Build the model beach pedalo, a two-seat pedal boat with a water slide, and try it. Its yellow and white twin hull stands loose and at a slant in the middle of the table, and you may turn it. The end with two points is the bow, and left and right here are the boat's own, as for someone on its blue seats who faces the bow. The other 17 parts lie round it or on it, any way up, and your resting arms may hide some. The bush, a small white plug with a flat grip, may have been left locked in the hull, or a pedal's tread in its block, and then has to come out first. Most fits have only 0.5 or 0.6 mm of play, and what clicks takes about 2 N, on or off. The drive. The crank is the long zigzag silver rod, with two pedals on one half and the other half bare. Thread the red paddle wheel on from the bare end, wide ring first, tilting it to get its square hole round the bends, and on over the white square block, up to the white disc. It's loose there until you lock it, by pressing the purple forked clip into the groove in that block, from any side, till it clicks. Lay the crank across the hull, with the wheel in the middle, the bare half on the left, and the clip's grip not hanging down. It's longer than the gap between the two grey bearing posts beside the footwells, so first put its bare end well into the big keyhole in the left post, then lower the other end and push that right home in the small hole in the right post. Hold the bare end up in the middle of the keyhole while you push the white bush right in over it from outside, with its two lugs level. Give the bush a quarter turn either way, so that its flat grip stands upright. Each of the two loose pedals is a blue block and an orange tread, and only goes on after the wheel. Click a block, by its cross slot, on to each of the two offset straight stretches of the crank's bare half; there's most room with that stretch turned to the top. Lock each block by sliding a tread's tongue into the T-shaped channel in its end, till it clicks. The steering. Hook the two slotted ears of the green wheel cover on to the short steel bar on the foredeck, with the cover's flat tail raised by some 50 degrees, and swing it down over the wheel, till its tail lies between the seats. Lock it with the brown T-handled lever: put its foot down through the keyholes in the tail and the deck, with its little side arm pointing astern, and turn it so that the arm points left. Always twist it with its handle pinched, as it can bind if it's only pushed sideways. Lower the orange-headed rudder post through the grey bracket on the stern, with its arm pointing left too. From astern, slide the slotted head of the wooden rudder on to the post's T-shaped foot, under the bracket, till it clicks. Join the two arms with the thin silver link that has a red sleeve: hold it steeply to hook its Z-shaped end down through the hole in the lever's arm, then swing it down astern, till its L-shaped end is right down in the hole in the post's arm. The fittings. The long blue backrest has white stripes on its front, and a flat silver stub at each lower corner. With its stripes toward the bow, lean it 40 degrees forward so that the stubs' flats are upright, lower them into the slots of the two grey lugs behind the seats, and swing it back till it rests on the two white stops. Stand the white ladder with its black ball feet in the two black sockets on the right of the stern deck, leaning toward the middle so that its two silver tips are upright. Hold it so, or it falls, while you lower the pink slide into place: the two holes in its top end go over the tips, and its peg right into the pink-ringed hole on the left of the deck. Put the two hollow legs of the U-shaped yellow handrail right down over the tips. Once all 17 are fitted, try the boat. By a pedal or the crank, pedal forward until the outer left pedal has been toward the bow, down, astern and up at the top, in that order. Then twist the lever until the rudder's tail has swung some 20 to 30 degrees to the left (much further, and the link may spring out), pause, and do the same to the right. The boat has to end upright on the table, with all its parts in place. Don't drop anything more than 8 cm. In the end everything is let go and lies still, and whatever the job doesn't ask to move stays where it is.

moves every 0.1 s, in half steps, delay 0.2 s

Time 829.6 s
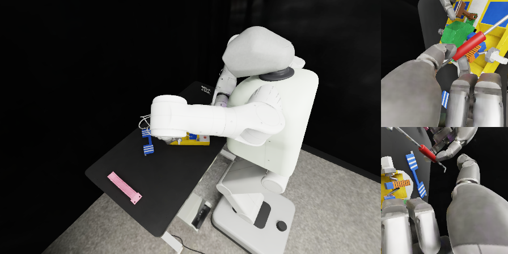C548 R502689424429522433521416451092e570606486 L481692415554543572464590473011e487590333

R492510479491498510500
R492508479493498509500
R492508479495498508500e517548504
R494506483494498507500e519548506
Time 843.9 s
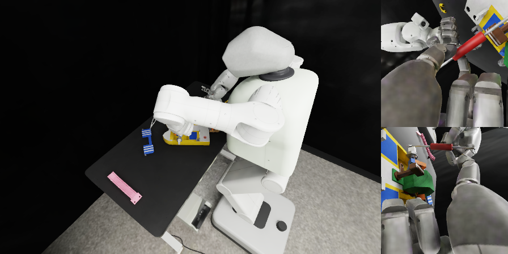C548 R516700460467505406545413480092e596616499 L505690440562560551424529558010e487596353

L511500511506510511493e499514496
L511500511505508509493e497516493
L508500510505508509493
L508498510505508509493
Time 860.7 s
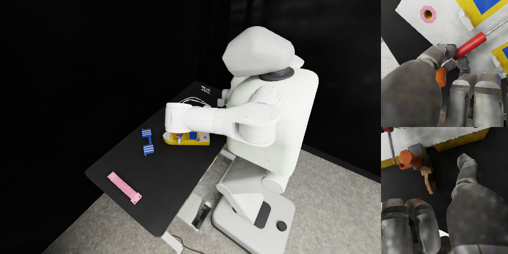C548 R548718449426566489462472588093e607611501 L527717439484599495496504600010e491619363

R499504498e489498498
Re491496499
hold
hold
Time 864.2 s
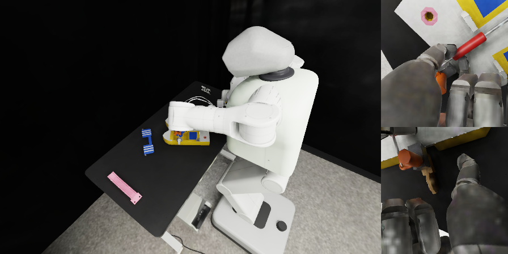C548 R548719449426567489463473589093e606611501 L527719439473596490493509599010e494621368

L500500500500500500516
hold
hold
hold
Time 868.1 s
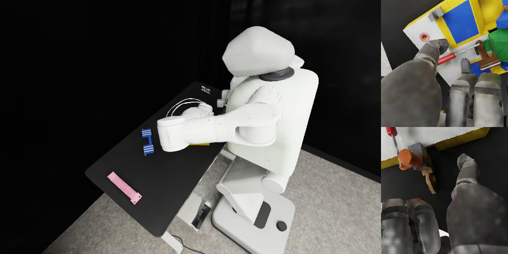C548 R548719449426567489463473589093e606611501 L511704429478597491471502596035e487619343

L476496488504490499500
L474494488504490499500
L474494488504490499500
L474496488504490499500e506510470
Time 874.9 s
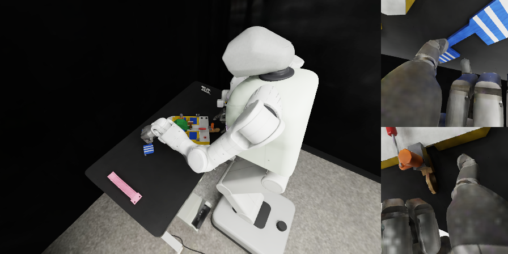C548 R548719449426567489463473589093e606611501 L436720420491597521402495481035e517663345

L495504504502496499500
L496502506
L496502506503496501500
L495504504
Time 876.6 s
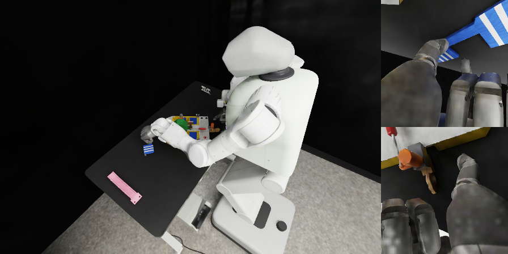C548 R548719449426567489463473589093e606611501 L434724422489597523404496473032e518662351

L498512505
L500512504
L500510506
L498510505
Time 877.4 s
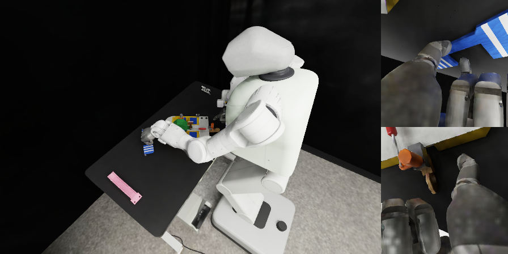C548 R548719449426567489463473589093e606611501 L433729424491597524404498473026e516660355

L496504500
L498506501
L500504504
L499504503
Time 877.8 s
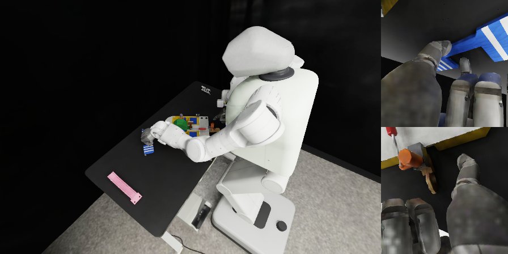C548 R548719449426567489463473589093e606611501 L433730424491597525404498473026e515659355

L501506502
L501506502
L500506504
L499504503
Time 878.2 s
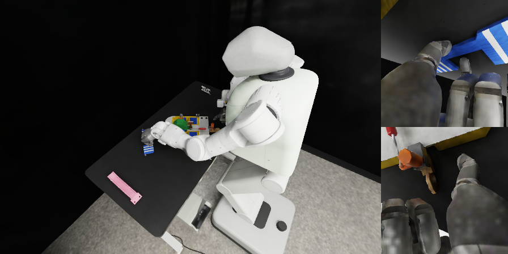C548 R548719449426567489463473589093e606611501 L433732424491597525404498473026e515659357

L499502503
L498504501500500500493
L501504502500500500493
hold
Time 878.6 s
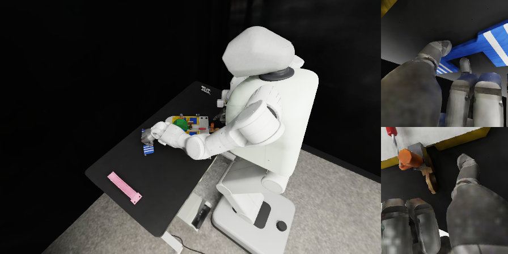C548 R548719449426567489463473589093e606611501 L433733425491596525404498474022e515658358

hold
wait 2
L499500498499500498492
L499498498499500498492
hold
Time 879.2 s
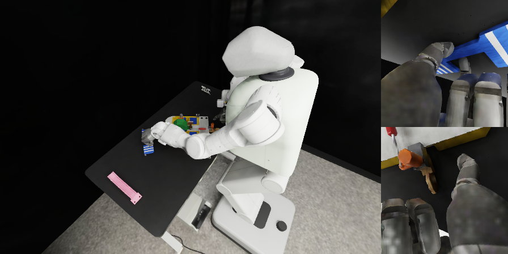C548 R548719449426567489463473589093e606611501 L433733425491596525404498474017e515658358

hold
L500496500
L498492501
L496486501500500500488
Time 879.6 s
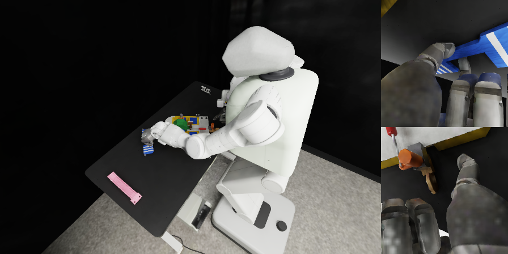C548 R548719449426567489463473589093e606611501 L433732425492597525404498474015e515658358

L496482501500500500488
L494478502500500500488
L495474504
L497482503
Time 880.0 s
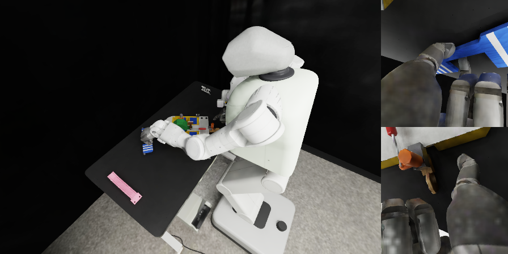C548 R548719449426567489463473589093e606611501 L432729425492597525404498474015e515658357

L498496501
hold
hold
hold
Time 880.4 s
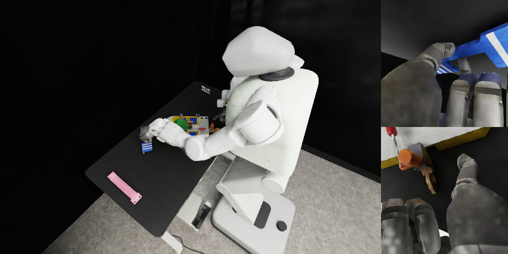C548 R548719449426567489463473589093e606611501 L432727425492597524404498474015e514658356

hold
R490492495501498502500
R482484492502494506500
R480482493503492507500
R478484493503492507500
R478484493501494508500
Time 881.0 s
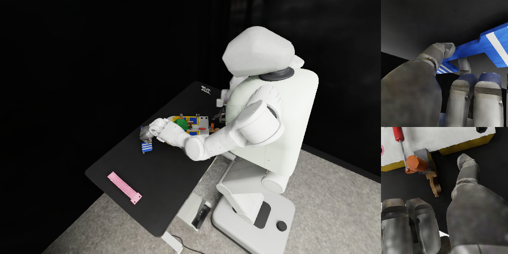C548 R546717448425565488461471588093e605610501 L432727426492597524404498474015e514658356

R480482493501494508500
R479482491501492508500
R483486494502494506500
R483486494502494506500
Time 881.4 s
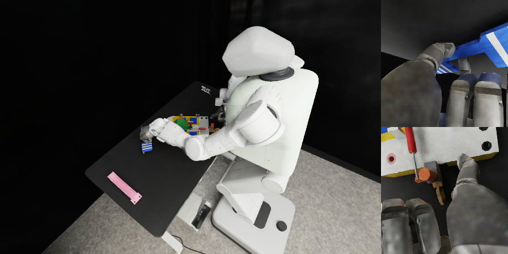C548 R541713446421560484458468585093e603609501 L432727426492597524404498474015e514658356

R480484493503494507500
R479482491501494508500
R480482493501492508500
R480482493501492508500
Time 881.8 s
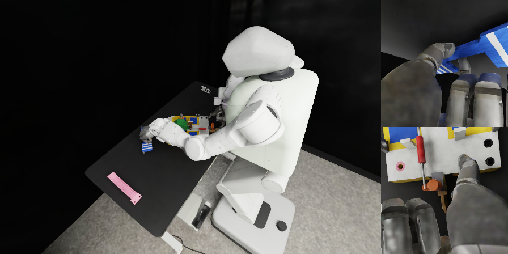C548 R537710445419556482456464583093e602608501 L432727426492597524404498474015e514658356

R479482491503494507500
R479482491503494507500
R483486496502494506500
R485486493500494506460
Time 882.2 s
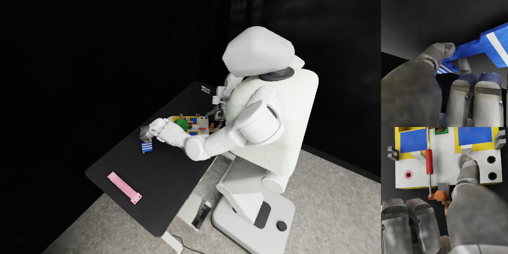C548 R533706443417552478454461580093e600607501 L432727426492597524404498474015e514658356

R482482492501492508460
R479480491504492509460
R481482490504492509475
R482482492503494507488
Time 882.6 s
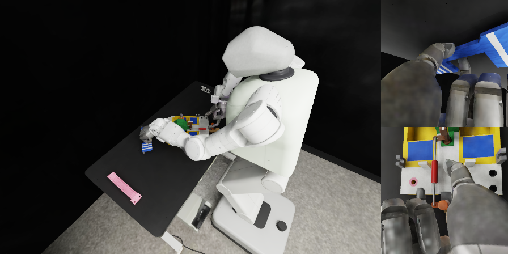C548 R529702441416548475452457577040e599605500 L432727426492597524404498474015e514658356

R480480493503494507500
R479480491503492507500
R489490493502494506500
R490488495502496506500
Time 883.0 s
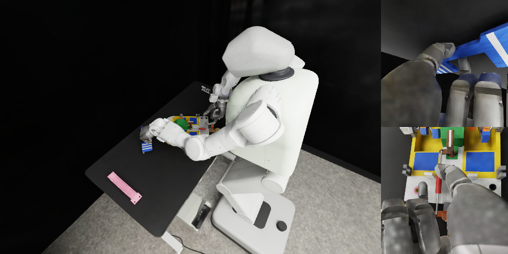C548 R525698440415543471451453573026e597604500 L432727426492597524404498474015e514658356

R485482493501494508500
R481480490504492509500e485484495
R481480490504492509500e483484494
R481480490503492507500
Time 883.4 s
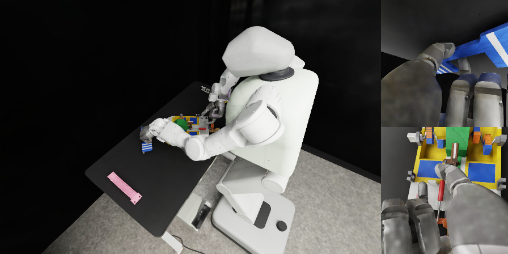C548 R522695438414539468451449571026e596603499 L432727426492597524404498474015e514658356

R483480489503492507500
R486482490503494507500
R486482490503494507500
R484480491504492509500
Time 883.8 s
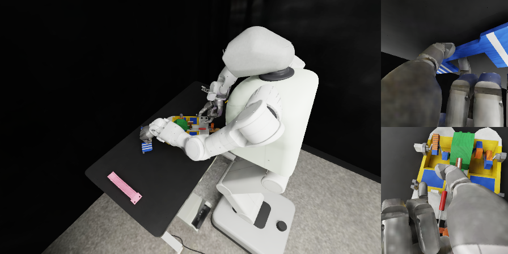C548 R519691436413535464450445567026e593600499 L432727426492597524404498474015e514658356

R483480489504492509500
R483480489504492509500
R483478489504492509500
R483478489504492509500
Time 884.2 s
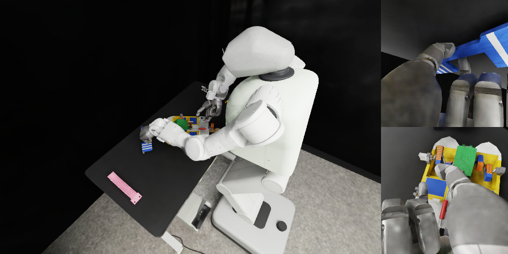C548 R515687434413530460450440563026e592599498 L432727426492597524404498474015e514658356

R488484492503494507500
R488484492503494507500
R486480490504492509500
R485478489504492509500
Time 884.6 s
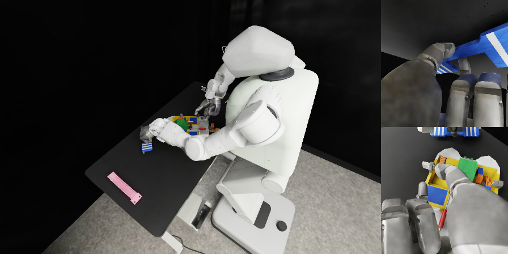C548 R513684433414527457451436559026e591597497 L432727426492597524404498474015e514658356

R485478489504492509500
R485478489506492511500
R485478489506492511500
R487478488504492509500
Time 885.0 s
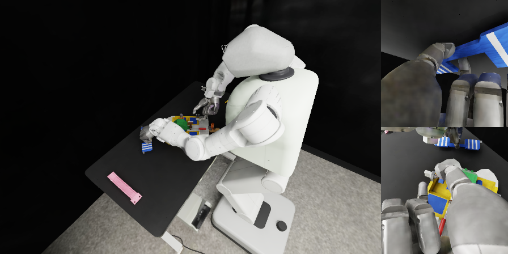C548 R510679430415522453452431554026e590596497 L432727426492597524404498474015e514658356

R487476488504492509500
R487476488506492511500
R486478486506492511500
R487478488504492511500
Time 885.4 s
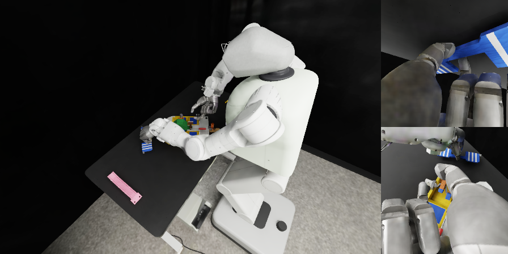C548 R506674427416517448455425548026e588594496 L432727426492597524404498474015e514658356

R490482491504492509500
R489482489505492509500e490482491
R489478487506492511500e488480490
R489476487507492512500
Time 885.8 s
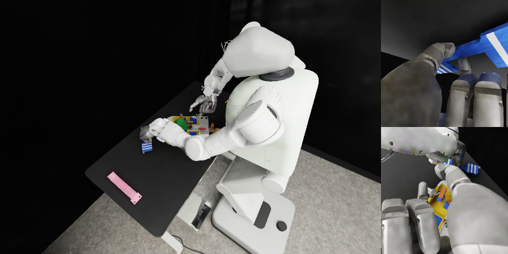C548 R504670425418513444457420543026e587591495 L432727426492597524404498474015e514658356

R489478487507492512500
R489476487506490511500
R493486492503494507500
R493486492503494507500
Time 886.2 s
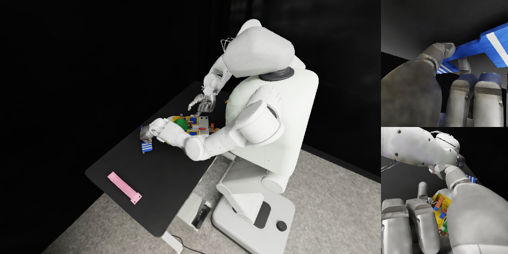C548 R502665422421509439462415537026e585588493 L432727426492597524404498474015e514658356

R491482488506492511500
R489476487509490514500
R489476487509490514500
R491482488506494511500
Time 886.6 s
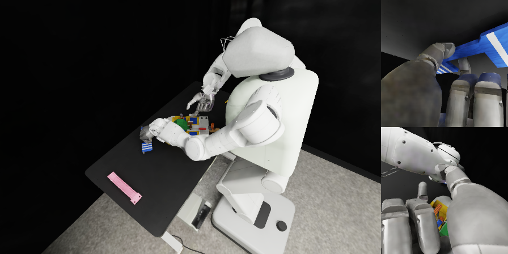C548 R500662420424506435466411531026e584587492 L432727426492597524404498474015e514658356

R494482489506494511500
R491478488508490514500
R489476487509490518500
R491480488509492514500
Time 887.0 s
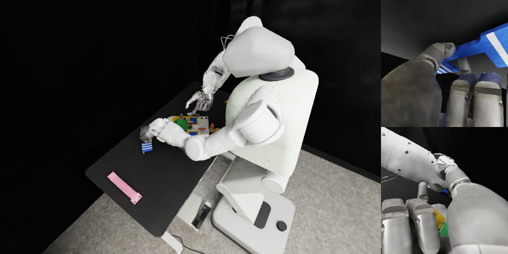C548 R499658418427504432472408525026e583585491 L432727426492597524404498474015e514658356

R493480488510490515500
R491478486512488521500
R491478486512488521500
R495486491509492514500e493482488 L493494492
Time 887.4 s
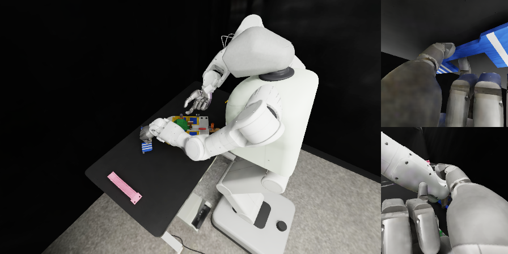C548 R497653416432500427482403517026e582582490 L432727426492597524404498474015e514658356

R497492497507496508500e495486491 L485490484497502499490
R497494499505496507500 L481490479
R497496499505496507500 L480488480496502500490
R497496497505496509500 L480488480
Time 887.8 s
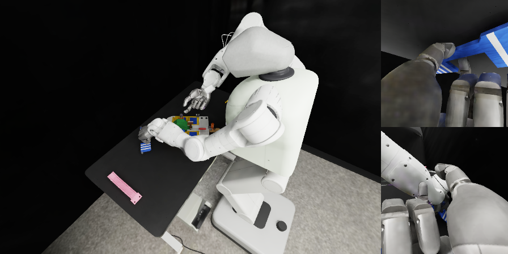C548 R495650414436499423491401509026e581580488 L429725423492597524403499474015e513658355

R497496497505496509500 L480488482497502499490
R499496498505498507500 L480490482497502497490
R499494498505498507500 L480490480
R499498498504498505500 L489494487
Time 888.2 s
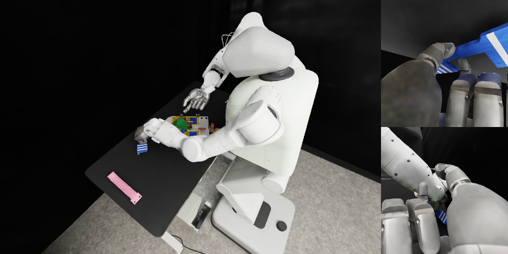C548 R495649414438498421497400505026e580579487 L425723420494598521403499476015e511656353

R498500501504498505500 L491492488497502499490
R498500501505496507500 L486486486497502497490
R498498501505496509500 L481482484499502496490
R500500500505498509500 L483484483
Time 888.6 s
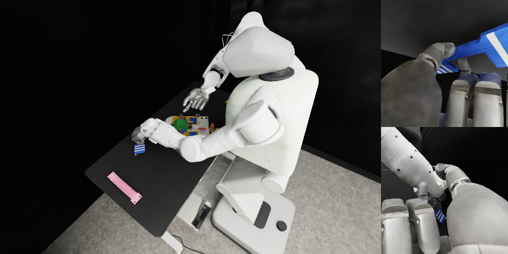C548 R495649413440498420501400502026e580579487 L422720417495598520403500477015e509655352

R500500500505498509500 L485484482499502496490
R500500500505496507500 L485484482
R500500500505496507500 L482482481499502496490
R498500501505498509500 L483484483498502494490
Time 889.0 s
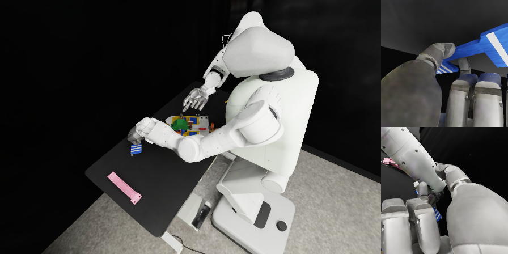C548 R495649413442497419507400498026e580579487 L419717413498598520402502478015e506653351

R499502503505498509500 L484482485499502496490
R501504504505498507500 L486478486499502496490
R501504504505498507500 L488478485500502496490
R501504504507498508500 L486478486500504496490
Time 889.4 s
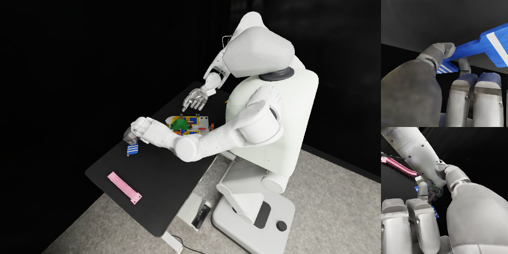C548 R494649414443497418512401495026e579579486 L416713410501598518402505480015e504650350

R501506502507498508500 L486478486
R501506502505498509500 L486478486500502496490
R503506503505496507500 L488478485
R503504503505496507500e495492493 L488478485500502496490
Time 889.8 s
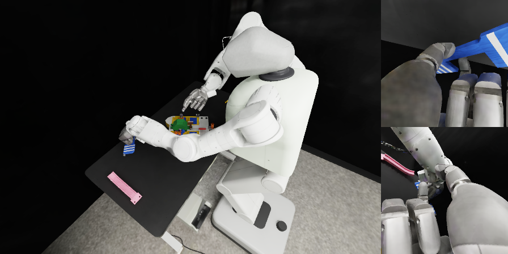C548 R494650415445498417519402490026e579579486 L413708408505598519402508482015e502648348

R502506506505498509500e493494494 L491478488500504496490
R502510506507498508500 L491474488499504496490
R504510505507498506500 L493474488499502496490
R504510505505498509500 L494474489501502497490
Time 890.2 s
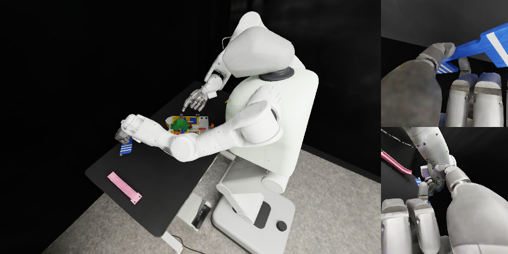C548 R495652416446498416524404487026e578578485 L411703405508598519402511485015e500645347

R504512505505498509500 L494474489501504497490
R506512504505498507500 L492474490500504496490
R504510505507498506500 L492474490
R504510505507498508500 L494474489501504497490
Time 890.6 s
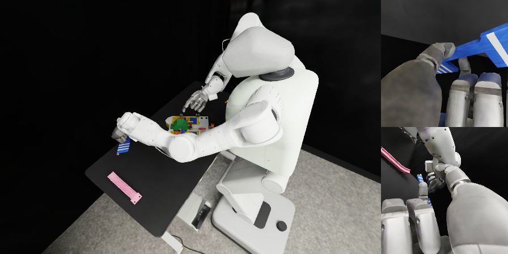C548 R496654417448499415530406483026e577579485 L410698403511598519402514487015e498643345

R507512506505498509500 L498474488500506496490
R509514507505498507500 L502474489499506496490
R509516507507498506500 L505474492499506496490
R507516506507498508500 L507474491499506496490
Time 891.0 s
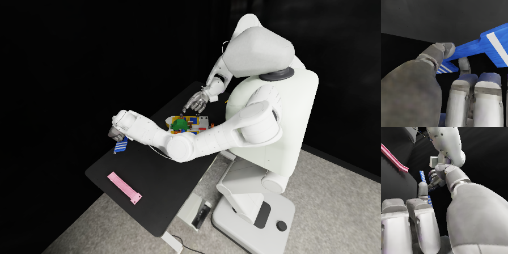C548 R497656418449500414535408480026e577580486 L409693402514597519402516490015e496641344

R507516506505498509500 L505474492499506498490
R509516507505498507500e507522512 L505474490499506498490
R509516507507498506500e510524515 L507474489499506496490
R507514508507500506500 L505476490499506496490
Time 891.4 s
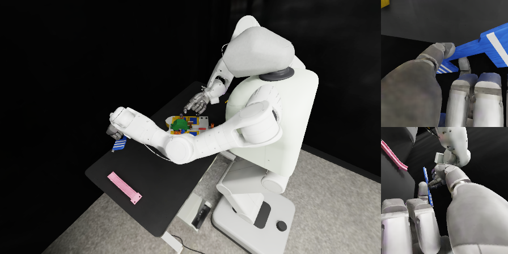C548 R499659419450501413540412476026e576582486 L410687400516597518402518495015e496640341

R508514505505498509500 L512482491499508496490
R513518506507496508500 L522488491499508496490
R513518506507498506500e513528518 L526492490496508495490
R513518506507498506500e519536523 L524492489496508495490e496490472
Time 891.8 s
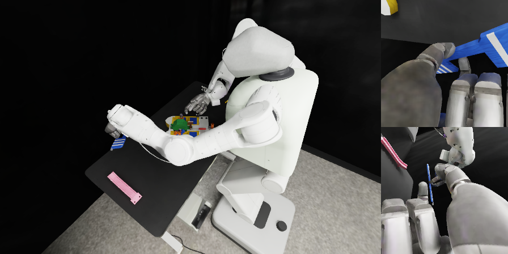C548 R501663421451502413545415473026e578586488 L413683398520597516402520500015e495639339

R514520508505498507500 L524490491496508495490e494486468
R513518506505498509500 L520488486496508495490
R513518506507498508500 L524490489496508495490
R510514505507498506500e522532517 L519492493497506497490
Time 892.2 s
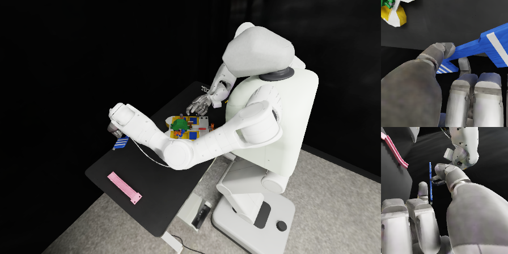C548 R504667422453504412551420470026e580592492 L419680397525596512403524506015e495638333

R510512503504496505500e527536522 L521500494497506497490
R511516507504498505500 L525504493498506494490e496486474
R512514504507498506500 L527506492498506494490e495482470
R512514504507496506500e519526512 L521502488495504498490
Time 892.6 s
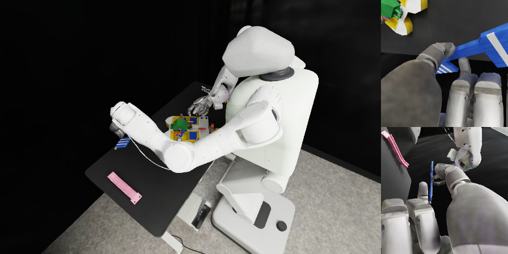C548 R506670423455505411555423468026e583597494 L424680396529595509405528511015e495638330

R513514501507496506500e525534516 L527504492496504495490
R513516506505498507500 L529506491497506493490
R512514504505496507500 L527506492496506495490e497480475
R511514502507496506500 L526506495496506495490e494474472
